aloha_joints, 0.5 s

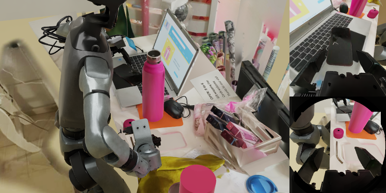R joints -3 -72 38 4 30 -44 56, 108 -140 52, -6 88 -47, 100 6 -1, 81. L joints 23 55 17 29 -38 -33 -83, 117 286 36, 44 -72 -53, -84 -54 3, 81. Camera -25 -949 917, 15 75 -64, 98 -19 0
[0.399, 0.968, 0.294, 0.500, -0.656, -0.582, -1.444, 0.99, -0.052, -1.258, 0.670, 0.073, 0.529, -0.770, 0.984, 0.99]

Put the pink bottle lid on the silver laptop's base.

[0.640, 0.919, 0.137, -0.131, -0.462, -0.458, -1.000, 1.00, -0.052, -1.258, 0.670, 0.073, 0.529, -0.770, 0.984, 1.00]
